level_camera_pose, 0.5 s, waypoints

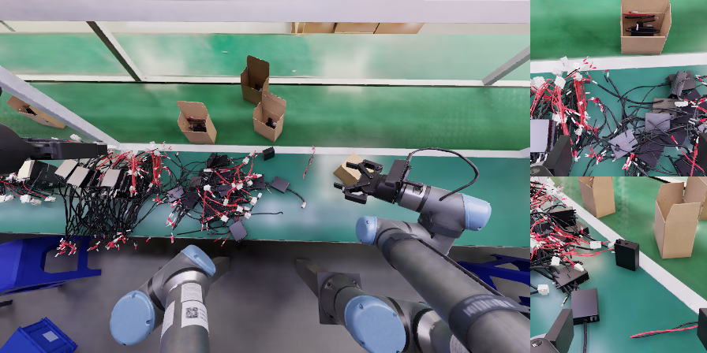R 247 543 201, -74 46 50, 58 6 81, 87. L -386 317 177, 0 88 48, 100 3 -5, 88. Camera 748, -1 94 34, 100 1 0
R562636300426546550558506581087 L403579294500588548600503495088

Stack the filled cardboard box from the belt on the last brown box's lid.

R561635298424542550555500584087
